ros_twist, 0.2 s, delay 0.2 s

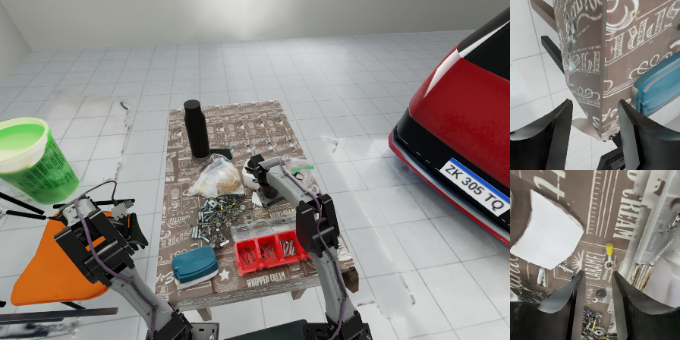R 440 -29 58, 19 -25 -95, -92 -37 -8, 25. L 268 422 57, 24 -47 -85, 15 -85 51, 43. Camera -92 46 867, 66 -3 -75, 0 -100 3

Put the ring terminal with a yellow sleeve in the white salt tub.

right_twist: {linear: {x: 0.000, y: 0.000, z: 0.000}, angular: {x: 0.00, y: 0.00, z: 0.00}}
right_gripper: {position: 0.024}
left_twist: {linear: {x: -0.121, y: -0.006, z: -0.013}, angular: {x: -0.37, y: -0.25, z: 0.41}}
left_gripper: {position: 0.048}
